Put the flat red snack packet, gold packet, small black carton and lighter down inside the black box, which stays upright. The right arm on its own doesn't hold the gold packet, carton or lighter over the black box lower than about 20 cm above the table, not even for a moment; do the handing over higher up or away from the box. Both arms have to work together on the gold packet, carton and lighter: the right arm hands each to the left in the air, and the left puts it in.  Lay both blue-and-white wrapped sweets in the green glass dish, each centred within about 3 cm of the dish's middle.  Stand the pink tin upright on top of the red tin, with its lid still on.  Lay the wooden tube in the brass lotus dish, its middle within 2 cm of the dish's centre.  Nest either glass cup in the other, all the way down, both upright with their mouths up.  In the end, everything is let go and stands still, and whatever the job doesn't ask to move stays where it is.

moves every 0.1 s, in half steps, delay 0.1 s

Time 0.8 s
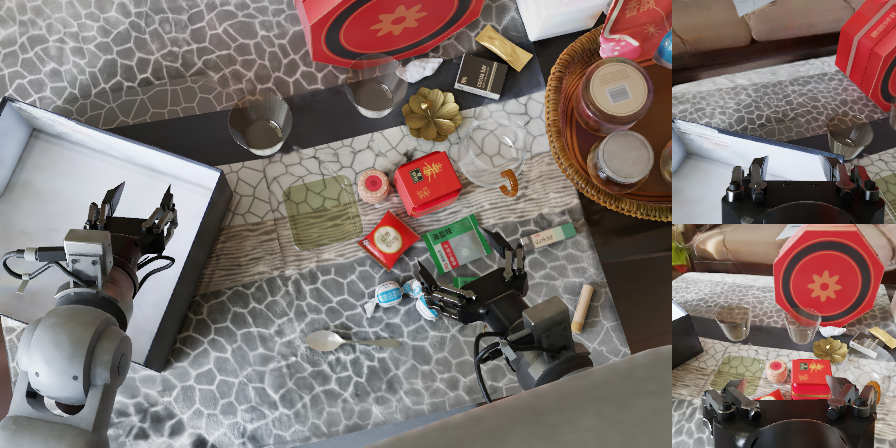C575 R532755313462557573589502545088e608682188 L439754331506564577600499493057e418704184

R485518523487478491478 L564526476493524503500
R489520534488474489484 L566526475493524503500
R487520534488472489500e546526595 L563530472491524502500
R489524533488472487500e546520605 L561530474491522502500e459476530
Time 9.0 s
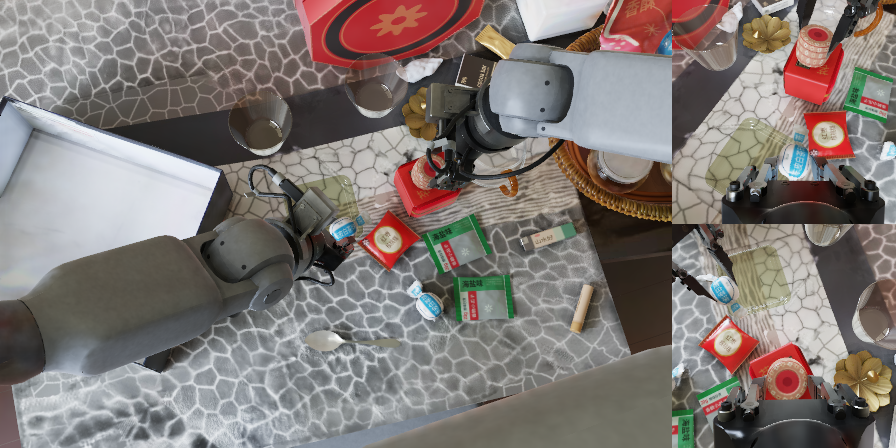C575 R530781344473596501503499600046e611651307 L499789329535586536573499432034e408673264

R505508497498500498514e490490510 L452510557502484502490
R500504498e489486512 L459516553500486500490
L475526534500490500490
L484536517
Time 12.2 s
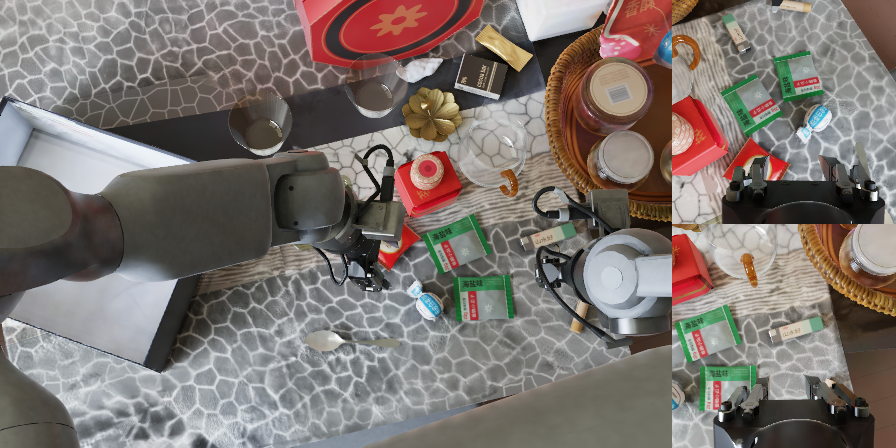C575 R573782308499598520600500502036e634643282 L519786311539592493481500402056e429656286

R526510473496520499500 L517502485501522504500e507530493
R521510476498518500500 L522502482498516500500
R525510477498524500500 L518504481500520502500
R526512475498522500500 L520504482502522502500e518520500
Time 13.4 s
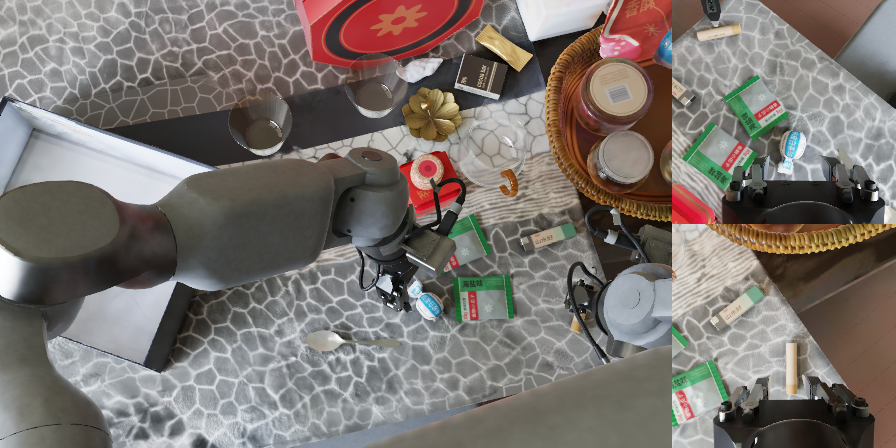C575 R584786298506598516594500465036e636642279 L528787302529594482445501416056e437666285

R507504493 L507500495
R505502497 Le497514493
R503502496 Le497514493
R502502498 L498504500
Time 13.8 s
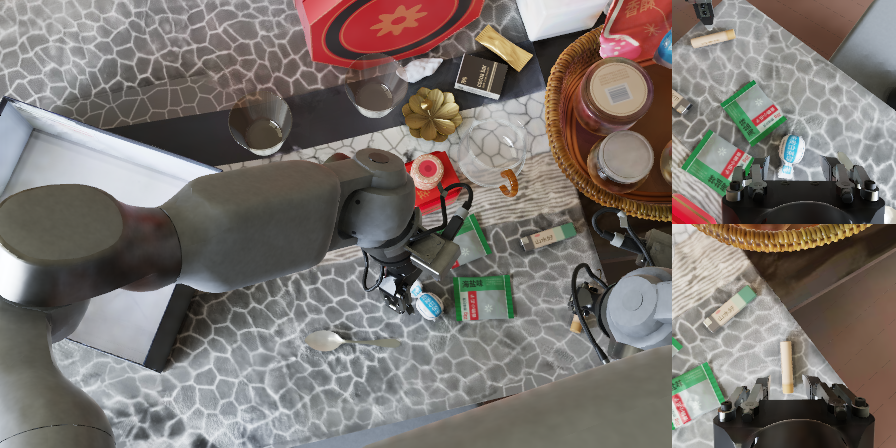C575 R585787297506598516593500463036e636643279 L530787301529594481443501418056e437667285

L496504501
Re504504491 L496504501
Re504504491 L496502501
R505500497 L496502499
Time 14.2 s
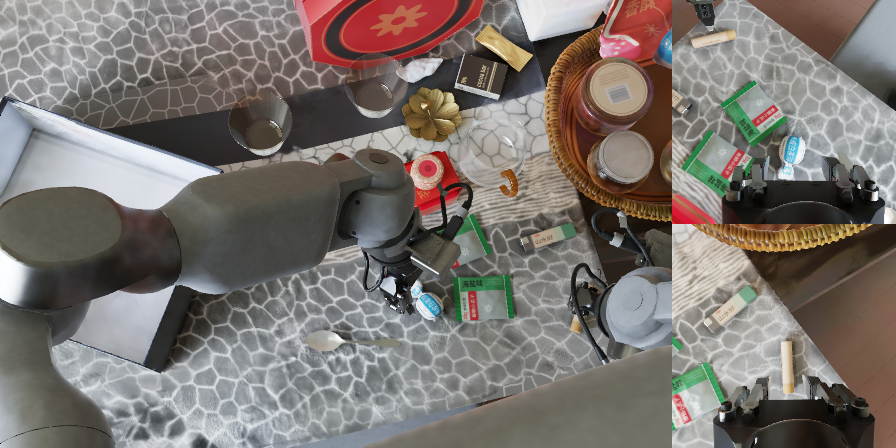C575 R585787297506598516593500462036e636643278 L530787301529594481443501418056e437667284

R504500499 L496502499
L496502499
L496502499
L496502499
hold
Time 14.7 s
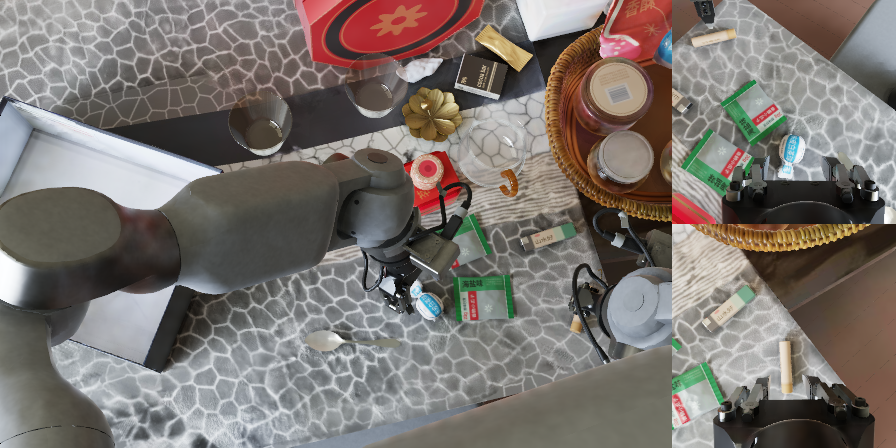C575 R585787297506598516593500462036e636643278 L529787301529594481443501418056e437668284

hold
hold
R503526505 L507524497
R506550509 L516548493
R506554509 L519554488e517584457
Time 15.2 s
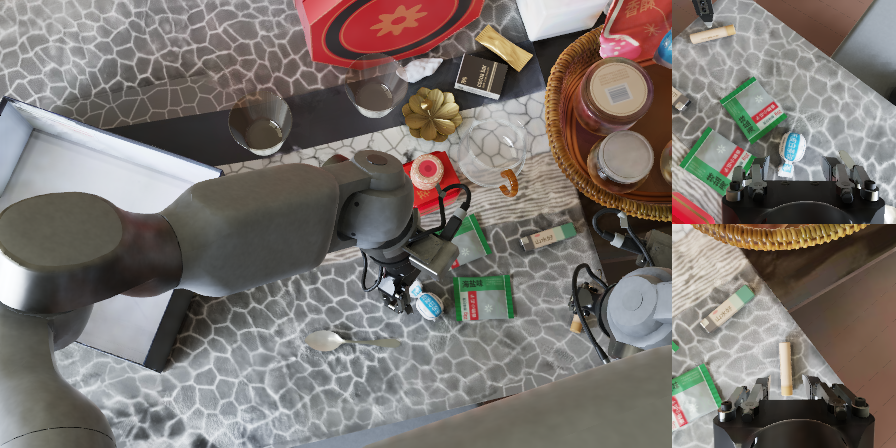C575 R585790298506598516593501463036e636644279 L529790302528594482443501418056e438671283

R509546506 L521542486
R505534503 L516530493
R504526501 L511522496e511546467
R502514498498500500465 L511510496498498500463
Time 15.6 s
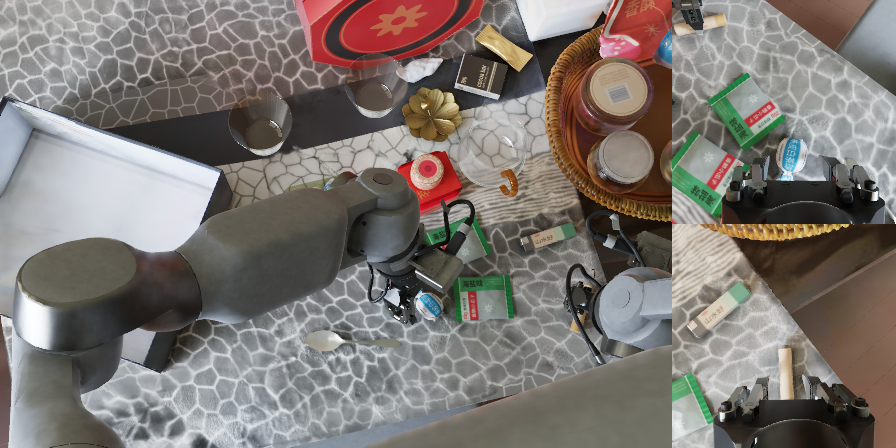C575 R586798299506598516593500463036e633650282 L531798300528594481443501418056e440683276

R500506498498500500465 L509502496498498500463
R498502498500500500476 L502500502500500500473
R496502499500500500487 L504500503500500500487
R496502499500500500487 L504500501500500500487
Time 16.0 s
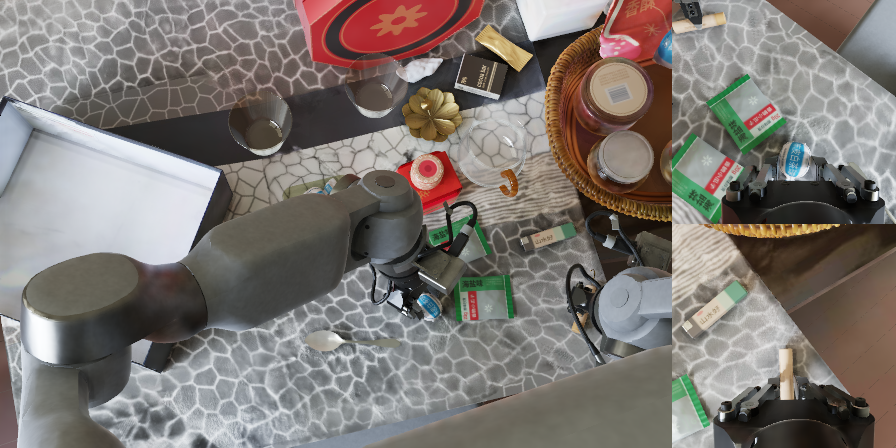C575 R587799299507598516593500462014e633651282 L532799299528594481443500418033e441686273

R496502497500500500487 L504500501500500498487
R491470506 L497478505
R485440515 L490456510
R476424526 L489446516
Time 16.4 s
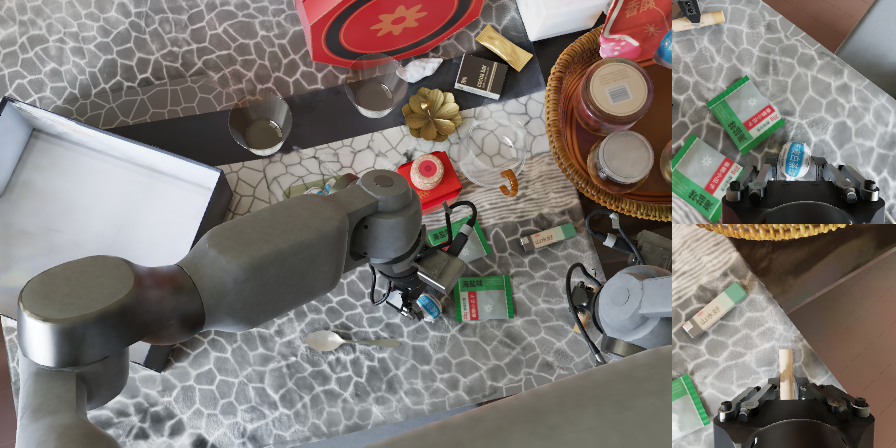C575 R587794300508598515593498462014e634648281 L531796299529594480444500417033e439686273

R472424525 L491448516
R481454514 L496468509
R487484505 L498486508
R495498497
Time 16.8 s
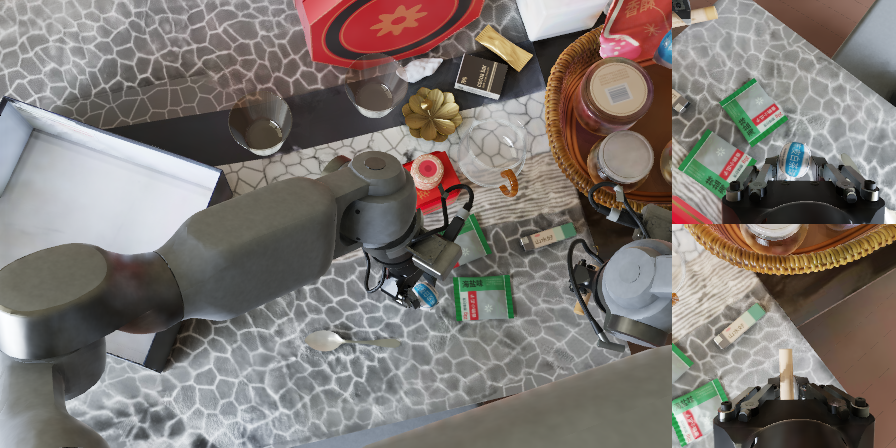C575 R584784304507598516593500462014e636642278 L530789301529594481443501418033e436683275

R496498497
hold
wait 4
R494476511500494500490
R485450522500490500490
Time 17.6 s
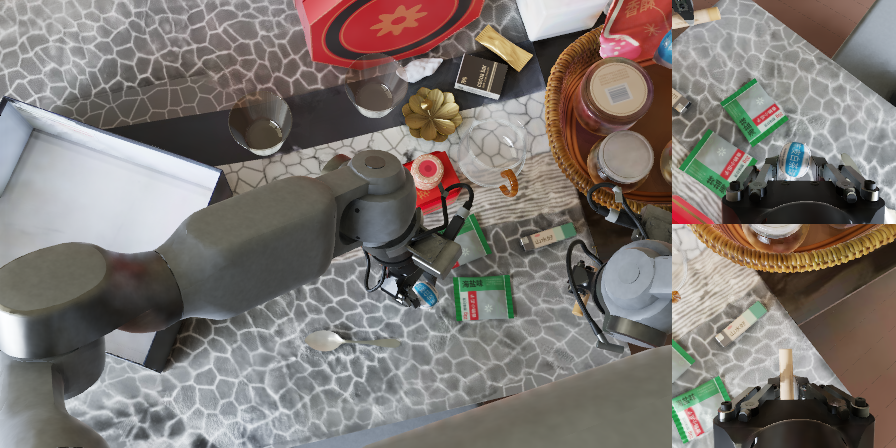C575 R584783303507599515593499464014e637641278 L530789302529594481443501418033e435682275

R471448541502482502490
R461460549502474502490
R462474558502468500490
R459482561502466500490 Le502514490
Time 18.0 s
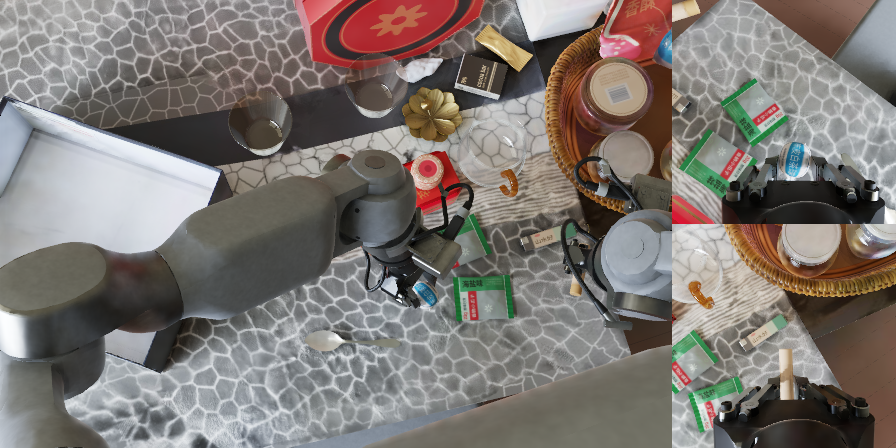C575 R577774311504599516598499481014e637639277 L530789302529594481443501418033e435683274

R459490563502466500490 Le500516488
R461492563502466500490 L505502497
R460494565502464500490 L505502497
R460494565502464500490
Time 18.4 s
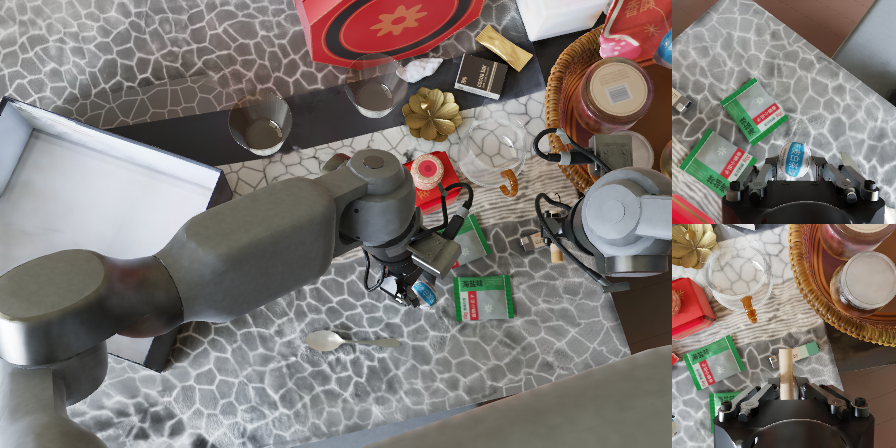C575 R570773321500599517600500503014e635641281 L530789302529594481443501418033e435684273

R460494565502466500490
R461494563502466500490e483522523
R460494565500466500490e481522525
R461496559500466500490 Le502514490
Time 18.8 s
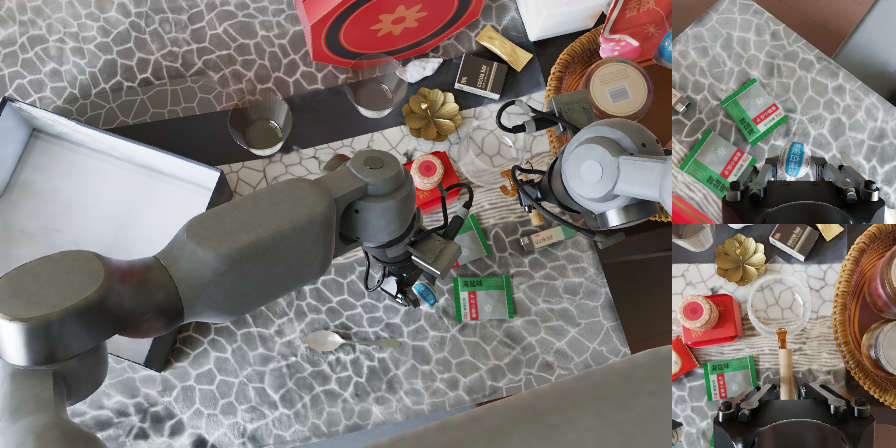C575 R562772333495599516596500529014e631644287 L530789302529594481443501418033e435684273

R463496562502466500490 Le502514488
R462494564502466500490
R462494564500466500490
R462492564500466500490e450464567
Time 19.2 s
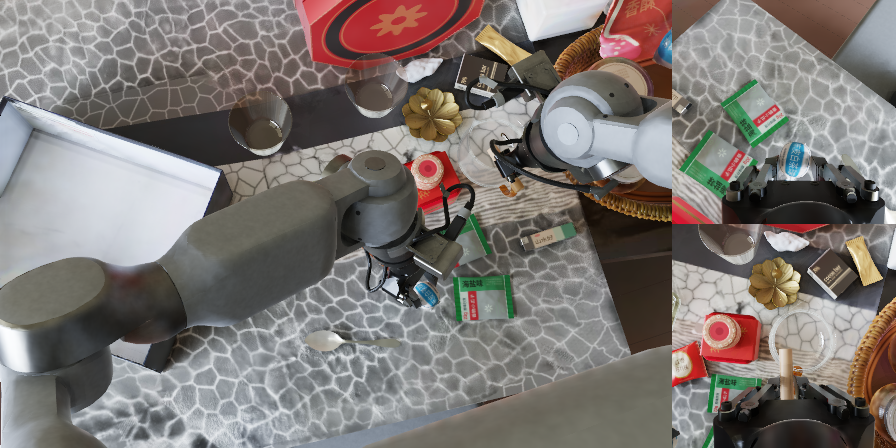C575 R553771344491599514585500553014e625646294 L530789302529594481443501418033e435686272

R466494565502466498490 L488500510500486500490
R470494567502466498490 L478500518500474500490
R469494563500466498490e437466557 L475500521500470500490
R470492565500466498490e436468554 L480498518500472500490
